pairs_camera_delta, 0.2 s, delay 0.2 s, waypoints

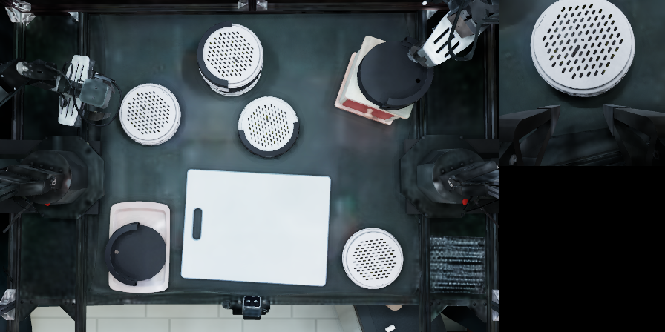R 357 -250 687, -13 -13 98, -72 69 0, 61. L -339 -154 817, 40 12 91, -22 97 -2, 49. Camera 867, -1 -3 -100

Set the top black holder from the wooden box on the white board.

R: position x=+2 y=+1 z=+24 rotation rx=-0.1 ry=+0.0 rz=-0.1 grip=+1 | L: position x=+1 y=+0 z=+0 rotation rx=+0.0 ry=+0.1 rz=-0.5 grip=+1
